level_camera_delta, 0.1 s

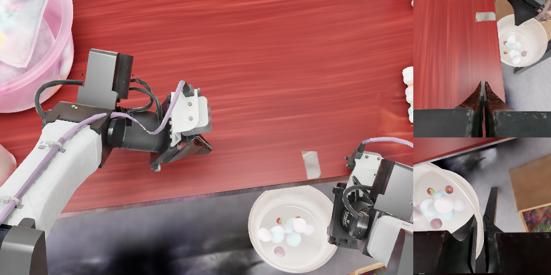R 211 923 183, -11 91 40, 98 17 -11, 8. L -14 756 277, 89 45 5, 6 -1 -100, 0. Camera 860, -1 93 36, 100 2 0

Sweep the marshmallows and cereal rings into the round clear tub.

R491473482495475504492 L500500500500500500500
